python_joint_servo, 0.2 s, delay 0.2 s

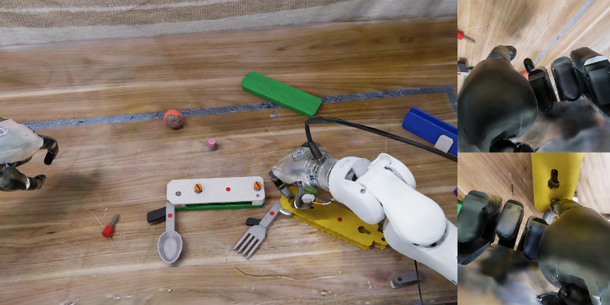R joints -38 -47 -28 -122 -53 -11 51, 496 -146 25, 1 0 -100, -97 -23 -1, 0, tips -3 -155 236, -5 -159 236, 5 -144 145, 30 -140 147, 46 -147 132. L joints -72 79 155 -101 18 -9 13, 555 287 140, 20 -7 -98, 92 -33 21, 19, tips -44 149 232, -43 178 230, -22 150 141, 1 149 140, 15 160 128. Camera 29 42 881, 57 -9 -82, -15 -99 0
right.servo_j([-0.661, -0.816, -0.486, -2.128, -0.930, -0.189, 0.884])
right.gripper.move(0.000)
right.move_thumb(-0.003, -0.155, 0.236)
right.move_index(-0.005, -0.159, 0.236)
right.move_middle(0.005, -0.144, 0.145)
right.move_ring(0.030, -0.140, 0.147)
right.move_little(0.046, -0.147, 0.132)
left.servo_j([-1.256, 1.387, 2.711, -1.768, 0.322, -0.161, 0.233])
left.gripper.move(0.019)
left.move_thumb(-0.044, 0.149, 0.232)
left.move_index(-0.043, 0.178, 0.230)
left.move_middle(-0.022, 0.150, 0.141)
left.move_ring(0.001, 0.149, 0.140)
left.move_little(0.015, 0.160, 0.128)

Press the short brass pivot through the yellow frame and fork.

right.servo_j([-0.668, -0.815, -0.489, -2.124, -0.932, -0.188, 0.873])
right.move_thumb(-0.003, -0.155, 0.237)
left.gripper.move(0.021)
left.move_thumb(-0.044, 0.150, 0.231)
left.move_index(-0.042, 0.177, 0.230)
